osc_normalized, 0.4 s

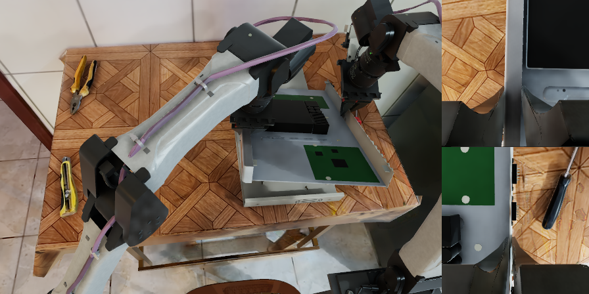R 385 -286 116, 23 -3 -97, -14 -99 0, 3. L 319 -35 168, 37 -4 -93, -13 -99 -1, 18. Camera -15 72 704, 48 -9 -87, -10 -99 4

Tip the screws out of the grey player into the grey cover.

[0.009, 0.038, -0.025, -0.020, -0.160, -0.004, 1.00, -0.032, 0.046, -0.087, -0.009, -0.164, 0.005, 1.00]
